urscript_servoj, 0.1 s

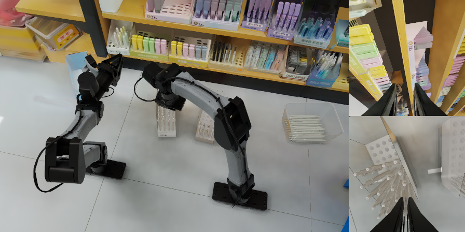R joints 58 110 103 -76 14 66, 242 34 171, 27 -2 -96, -15 -99 -2, 7. L joints 9 51 21 38 24 -86, 329 257 290, 96 -26 12, -15 -9 99, 23. Camera -379 -109 1100, 52 12 -84, 21 -98 0
servoj([1.0116, 1.9159, 1.8008, -1.3255, 0.2422, 1.1497]) # right
rq_move(236) # right
servoj([0.1573, 0.8918, 0.3657, 0.6594, 0.4250, -1.5034]) # left
rq_move(195) # left

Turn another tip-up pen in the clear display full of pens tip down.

servoj([1.0116, 1.9704, 1.8094, -1.3220, 0.2439, 1.1514]) # right
rq_move(255) # right
rq_move(194) # left
